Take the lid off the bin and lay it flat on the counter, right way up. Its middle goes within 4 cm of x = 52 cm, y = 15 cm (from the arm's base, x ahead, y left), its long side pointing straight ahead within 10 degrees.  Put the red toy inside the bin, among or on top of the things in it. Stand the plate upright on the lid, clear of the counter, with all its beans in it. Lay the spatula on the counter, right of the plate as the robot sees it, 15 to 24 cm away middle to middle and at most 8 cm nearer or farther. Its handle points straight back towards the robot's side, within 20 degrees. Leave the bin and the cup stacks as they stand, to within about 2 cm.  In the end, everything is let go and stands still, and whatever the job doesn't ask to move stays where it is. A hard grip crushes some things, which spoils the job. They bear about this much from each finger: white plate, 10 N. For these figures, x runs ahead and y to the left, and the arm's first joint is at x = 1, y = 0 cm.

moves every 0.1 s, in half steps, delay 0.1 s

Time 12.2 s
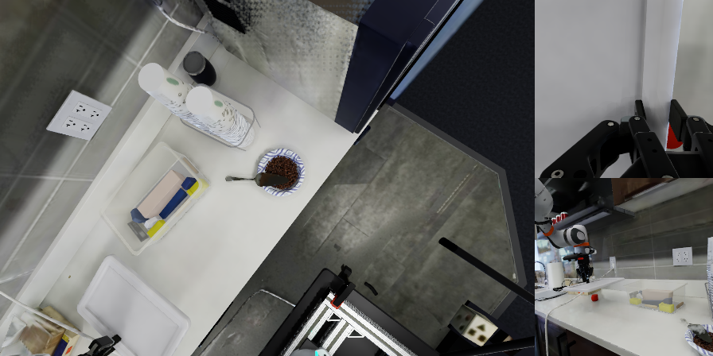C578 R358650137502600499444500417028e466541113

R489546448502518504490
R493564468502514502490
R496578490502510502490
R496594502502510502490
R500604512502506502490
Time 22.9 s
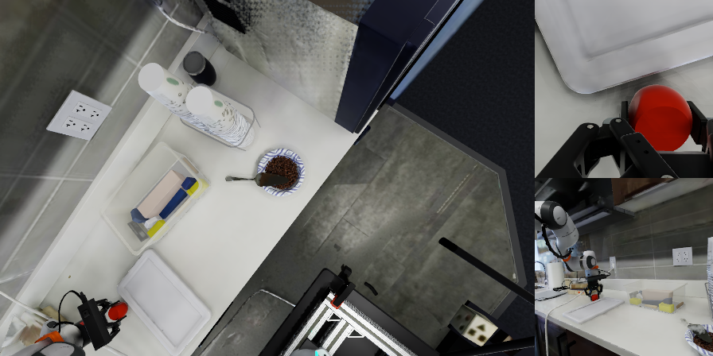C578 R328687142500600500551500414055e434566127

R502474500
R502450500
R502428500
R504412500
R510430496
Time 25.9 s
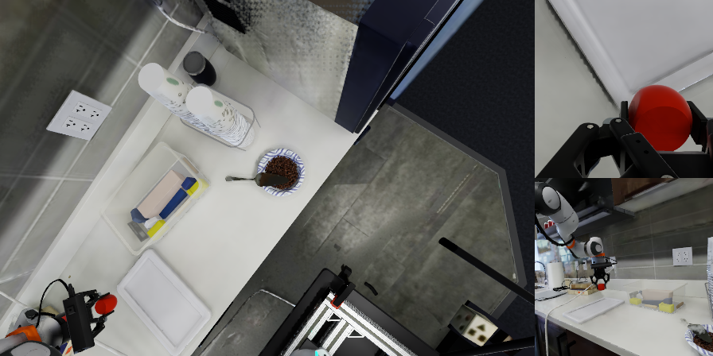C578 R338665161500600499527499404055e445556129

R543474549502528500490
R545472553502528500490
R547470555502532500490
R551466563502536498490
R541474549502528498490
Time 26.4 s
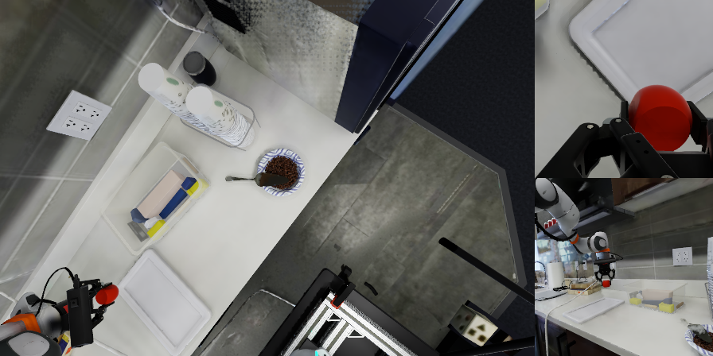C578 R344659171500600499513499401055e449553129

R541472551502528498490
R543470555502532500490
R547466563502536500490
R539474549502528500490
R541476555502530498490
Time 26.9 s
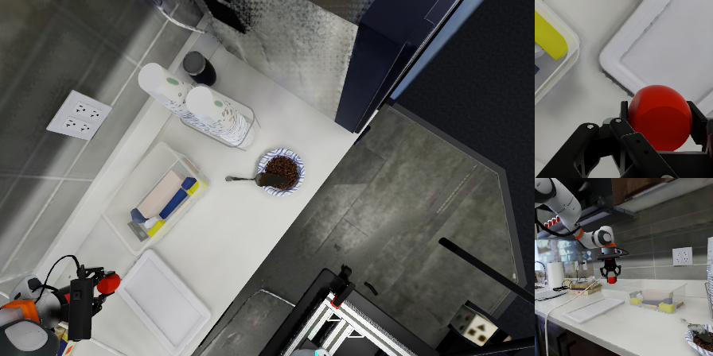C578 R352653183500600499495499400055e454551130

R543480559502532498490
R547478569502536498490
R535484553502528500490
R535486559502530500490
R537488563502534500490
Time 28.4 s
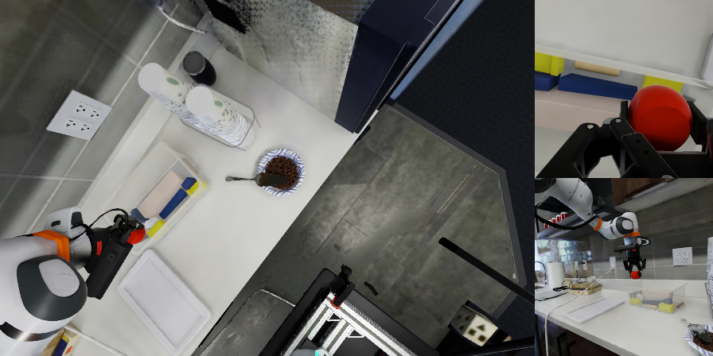C578 R378647221500600499441499420055e459551138

R519548566502532498490
R511570552502522498490
R503578542502516498490
R495592536504512500490
R491594530504510502490
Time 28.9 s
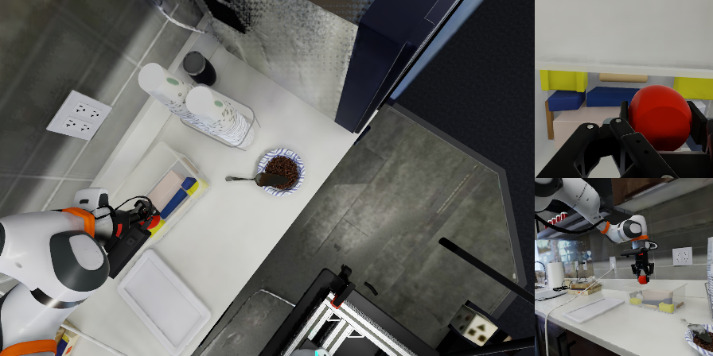C578 R382658229501600498432499427055e457555143

R490590524506508502490
R492582518506508502490
R494558516506506500490
R496548514506506500490
R496540514506506502490
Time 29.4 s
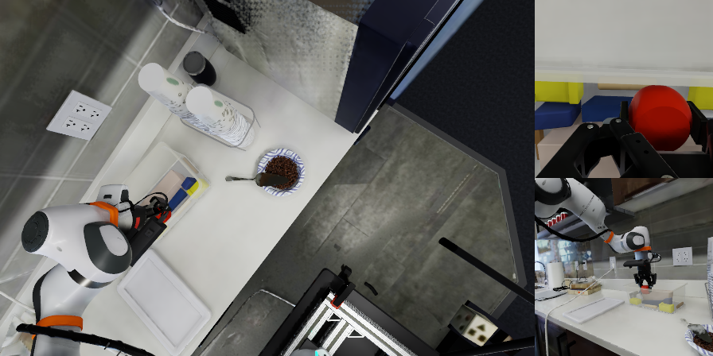C578 R382669230501600497431499427055e454559146

R496538512506506502490
R496538512506506502490
R496536512506506502490
R496534512506506502490
R496534512504506502490
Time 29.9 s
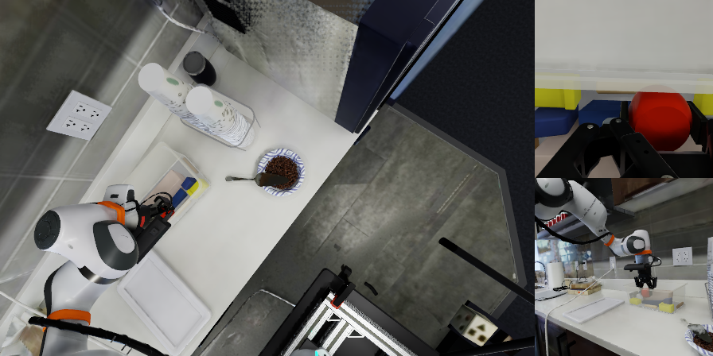C578 R382674230501600498431499428055e453561147

R496532510504506500490
R496526512506506500490
R496522512506506500490
R496518512506506502490
R496516512506506502490
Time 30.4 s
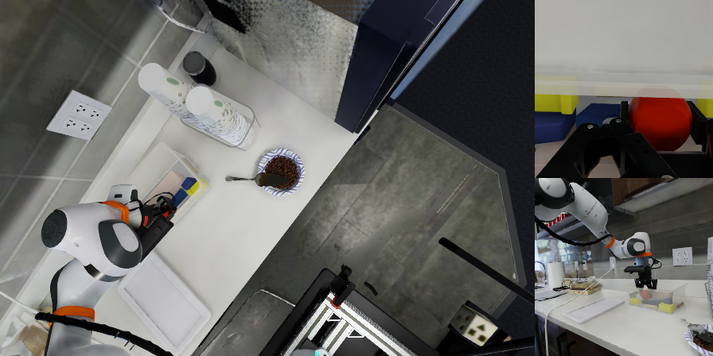C578 R382676230501600498431499428055e453562148

R496516512506506502515
R496518510506506500515
R498516508504504500515
R500512506504502500509
R502506504
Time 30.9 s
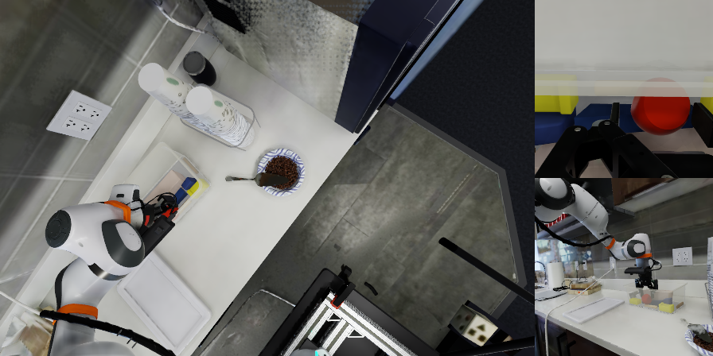C578 R381678231499600499429499429070e452562148

hold
R502498502
R502496500
hold
hold
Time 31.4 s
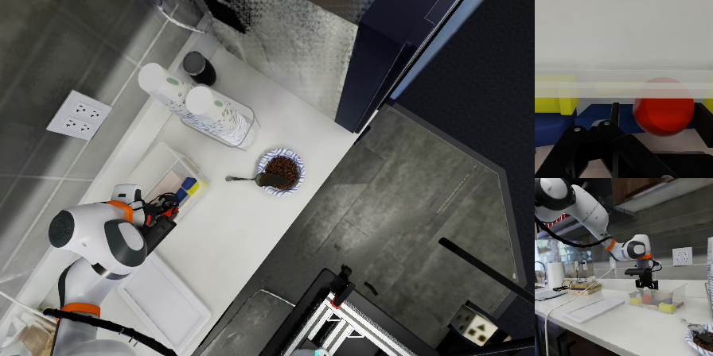C578 R381678231499600500429500430070e452562148

R502496500
R504496500
R504496502
R502496500
R502496500
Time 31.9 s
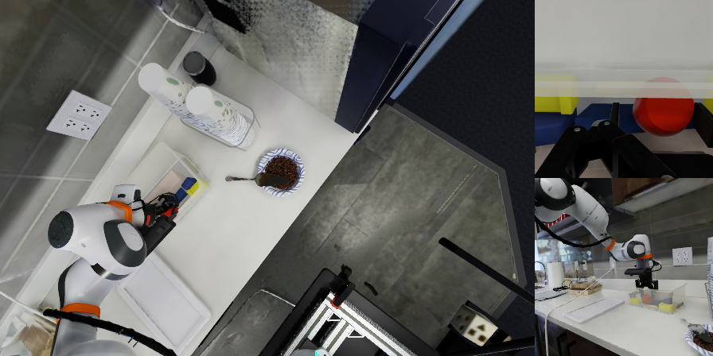C578 R381678232500600500429500429070e452562148

hold
hold
hold
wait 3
R502470498
R502440498
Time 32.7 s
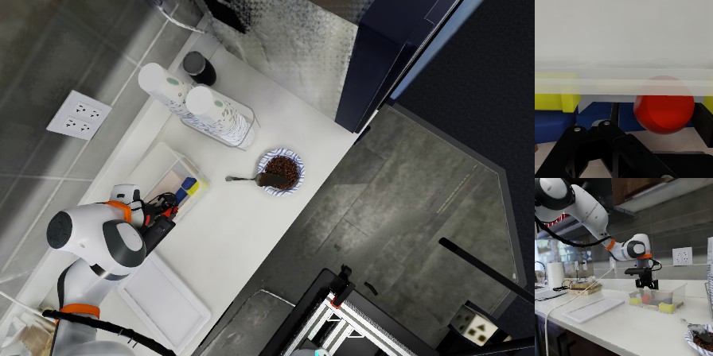C578 R381676232500600501429500429070e453560147

R502396496
R502362494
R512364500496508498470
R522382506496514498470
R530426513496528498474
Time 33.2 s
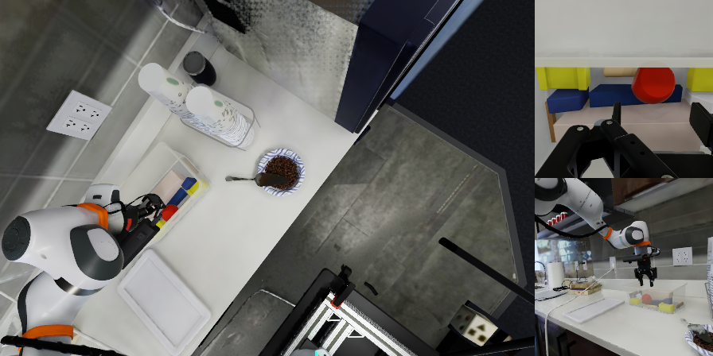C578 R382656232499600501427500432056e457556144

R534464517496538498484
R536490519496546498494
R538502517496550498500
R540504515496552500500
R542504513496552500500
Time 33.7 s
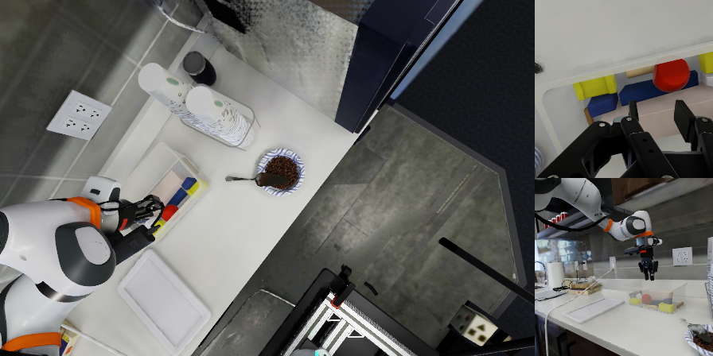C578 R390651237501600502411502455040e460553142

R542502511496552502500
R540500511496552502500
R538498509496552504500
R538498509496552506500
R536500509496552506500
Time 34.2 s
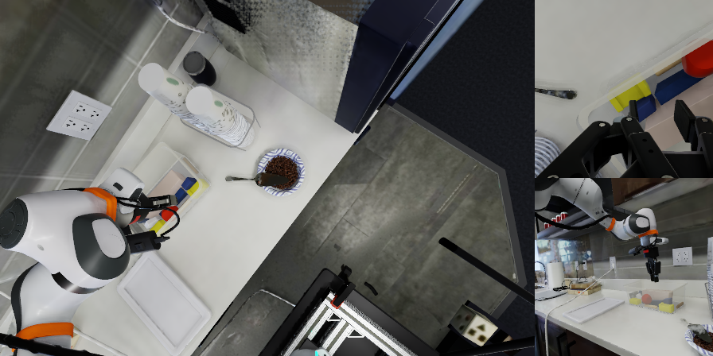C578 R401651242503600502400503491040e462552142

R536500509496552506500
R534500509496554506500
R532500509496554508500
R532500509496554508500
R532500511496552508500
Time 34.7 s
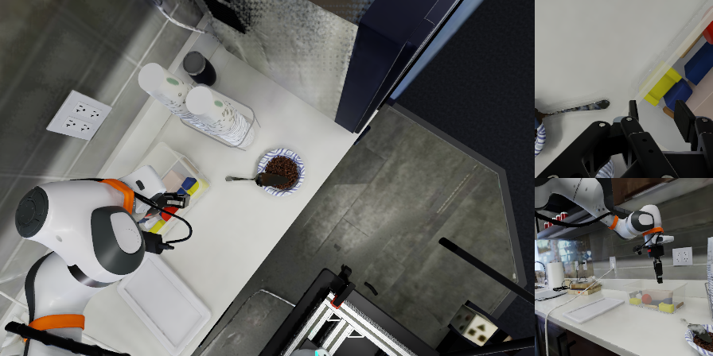C578 R410651246503600502403503525040e463552142

R532500511496552508500
R530502511496552508500
R530502513496554508500
R530502513496554508500
R530502513496554508500
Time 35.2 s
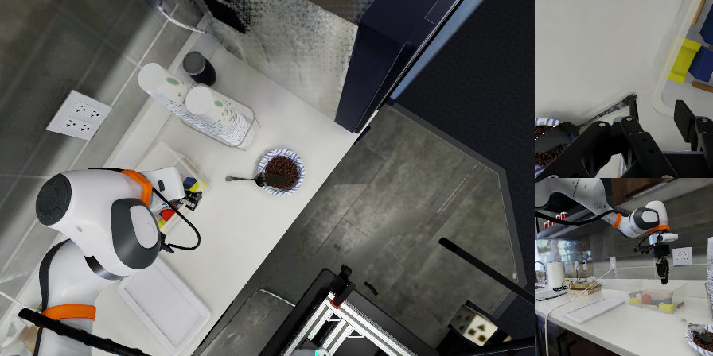C578 R419651250503600502417502556040e465551143

R530504513496552508500
R530508513496552508500
R528510513496552508500
R526514513498554506500
R524518514498554506500
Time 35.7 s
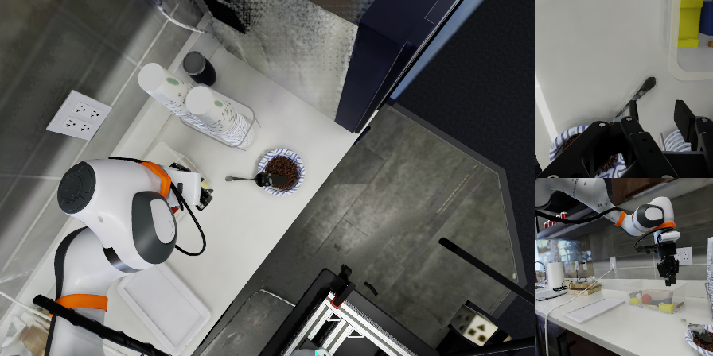C578 R428651253503600501441501581040e466551144

R526526519498554508500
R527532525498552508500
R533542531500552508500
R535550535500552506500
R519544526500538506500
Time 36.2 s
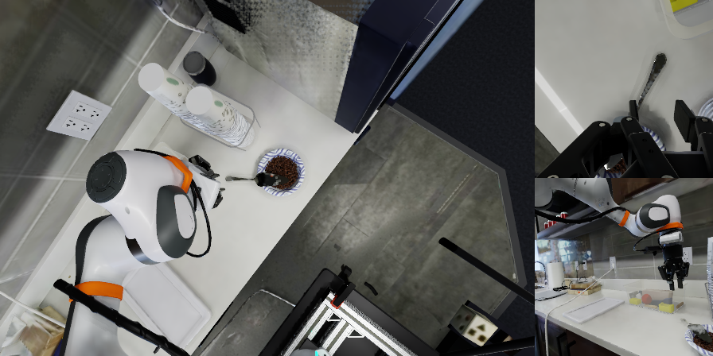C578 R437656256503600500471501596040e466552145

R513544524500534506500
R505542524500532506500
R505542524500530508500
R504536522500524508500
R502534522502520506500
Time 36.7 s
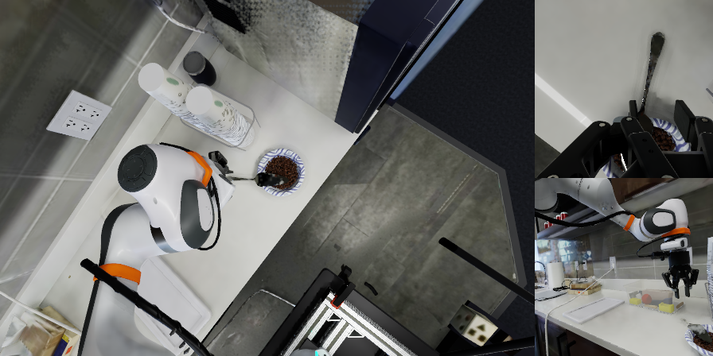C578 R442662258503600500489501599040e465554148

R498530520502518506500
R496528518502516506500
R494526516500514506500
R496526516500514508500
R496526518500514508500
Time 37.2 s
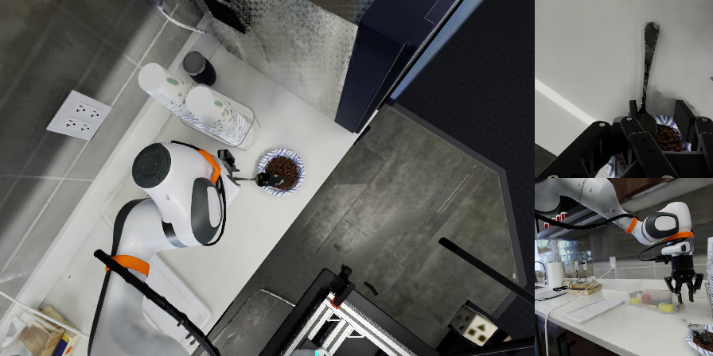C578 R444665259503600500497500600040e465555149

R496524518500512506500
R492518516502508506500
R488514516502504506500
R484512514502502506500
R484512512500502506500
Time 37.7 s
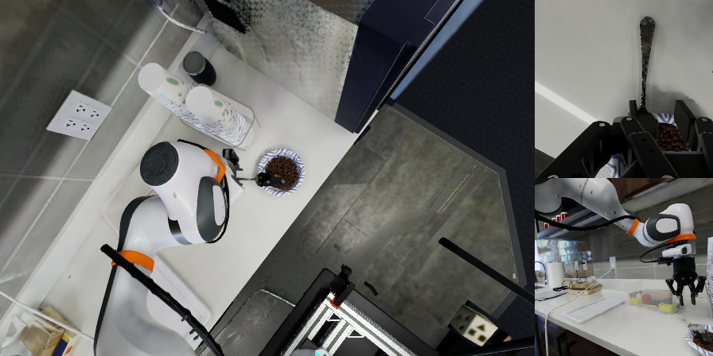C578 R445666260503600500502500600040e464556150

R484512512500502506500
R488510512
R492506512
R494502510
R498500508
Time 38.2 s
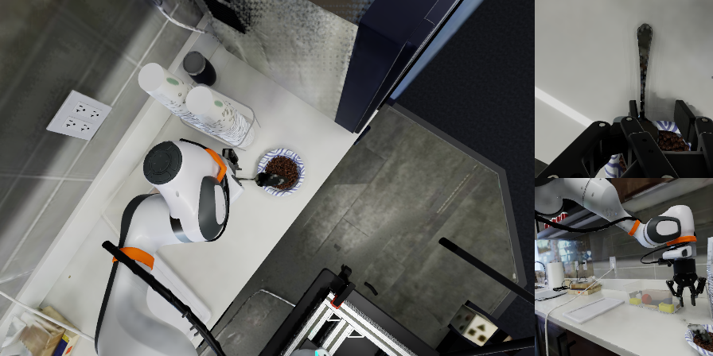C578 R443668260501600500504500600040e464557151

R500498504
hold
hold
R500498496
R498500496
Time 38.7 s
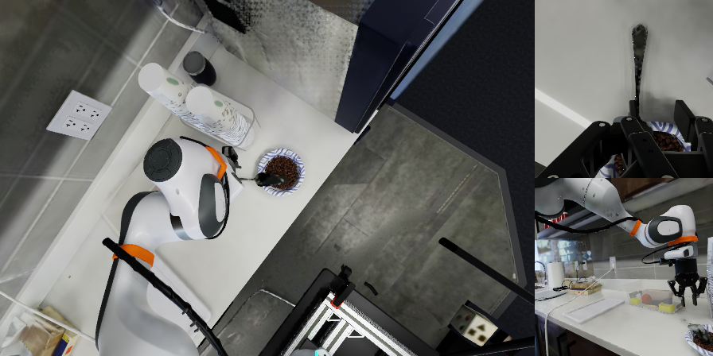C578 R443668262501600500503500600040e463558151

R498500494
R498500494
R498500494
R500498496
R500498496
R502498496
R502528490
R502556484500502502500
R502556486
R504574492
R504582498
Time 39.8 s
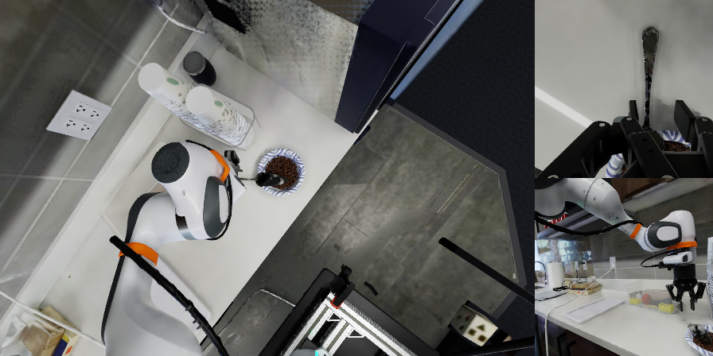C578 R443674259500600498503502600040e462559153

R502574502
R504564504
R502540506
R502520508
R502506508
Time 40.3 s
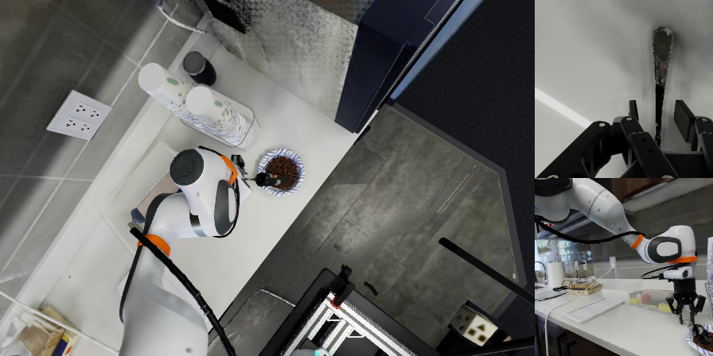C578 R443685258500600498503502600040e460563155

R500500508
R500500506
R500500506
R500502504504500500460
R502504500502502500460
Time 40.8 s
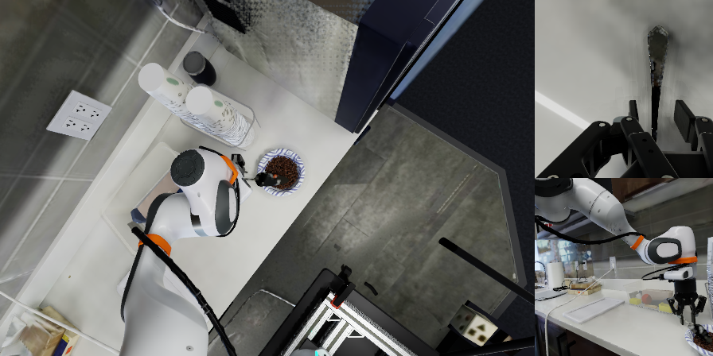C578 R443685259500600500503500600037e460563155

R502504496500502500463
R500502496500500500473
R500502498500500500484
R500500498500500500493
R500500498500500500493
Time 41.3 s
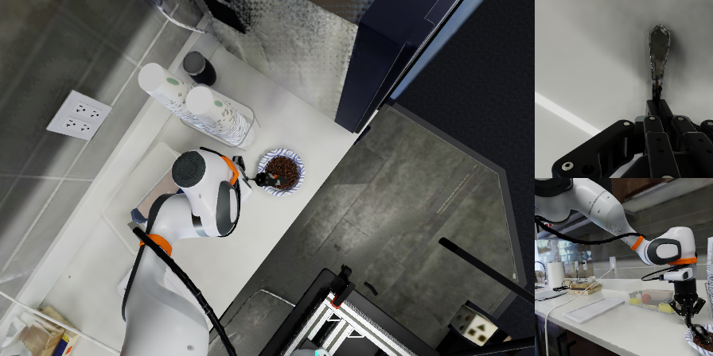C578 R443685259500600500503500600007e461562154

R500500498500500500493
R500472498
R500442498
R500416498
R502396496
R506414490
R510442488496500494493
R512470488496500492493
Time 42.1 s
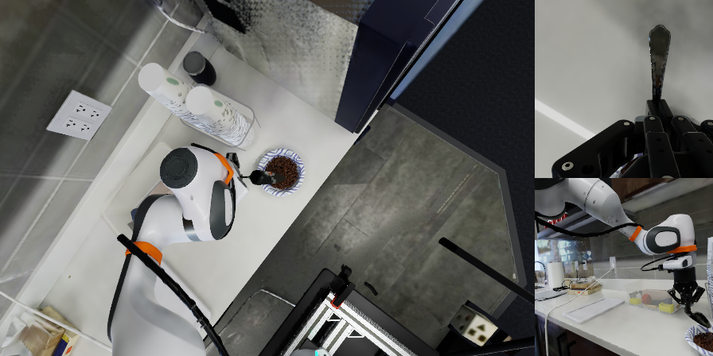C578 R441672260496600502503498600007e463558152

R514488490496500490493
R514494488496502490493
R514494490496502490493
R512494492496502492493
R506494496498502494493
